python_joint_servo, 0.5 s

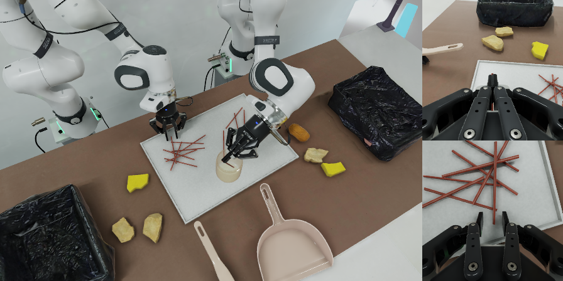R joints -7 -16 58 -154 -10 154 74, 315 -96 24, 31 -8 -95, -23 -97 0, 33. L joints -33 10 4 -120 -88 133 120, 554 1 157, 15 -86 -48, -99 -17 0, 2. Camera 906 -237 961, -46 24 -85, 46 89 0
right.servo_j([-0.115, -0.272, 1.008, -2.695, -0.170, 2.681, 1.288])
right.gripper.move(0.033)
left.servo_j([-0.583, 0.177, 0.076, -2.086, -1.535, 2.327, 2.102])
left.gripper.move(0.002)

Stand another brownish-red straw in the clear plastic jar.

right.servo_j([-0.136, -0.268, 1.029, -2.710, -0.223, 2.701, 1.350])
left.servo_j([-0.566, 0.213, 0.080, -2.087, -1.565, 2.290, 2.161])
left.gripper.move(0.000)
